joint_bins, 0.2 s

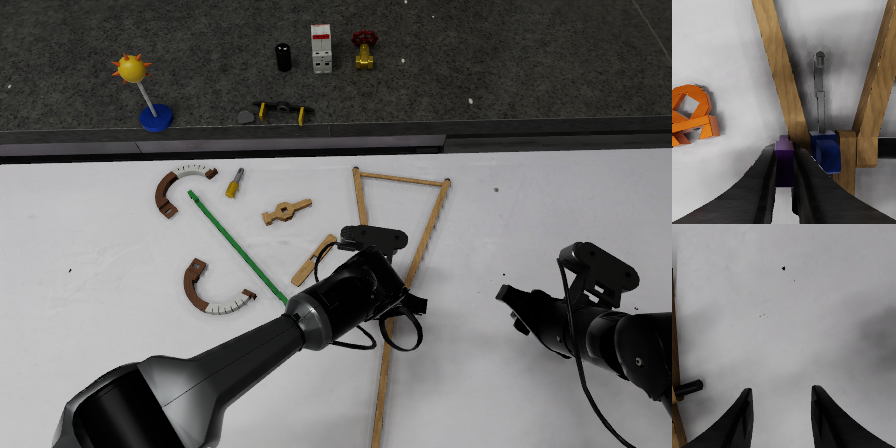R joints 4 69 -42 -1 47 37, 259 -287 125, 41 2 -91, -49 -84 -24, 28. L joints -53 131 -104 9 55 -46, 321 -86 39, 27 -6 -96, -21 -98 0, 9. Camera 91 -23 710, 48 -2 -88, -5 -100 0

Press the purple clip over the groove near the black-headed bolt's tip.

128 128 128 128 128 128 71 128 128 128 128 128 128 0
